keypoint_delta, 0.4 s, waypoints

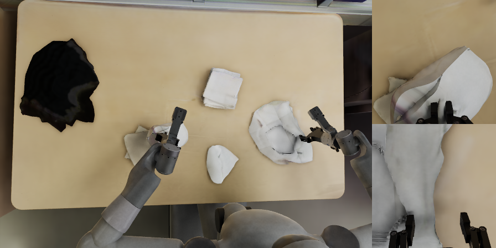R 708 1332 -1, -10 98 15, 85 0 53, 56. L 59 1203 -9, 4 96 29, 96 4 -28, 9. Camera 1403, 11 99 3, 99 -11 0

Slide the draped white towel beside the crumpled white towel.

R500500500496500498503500503 L578485510514495501534497502
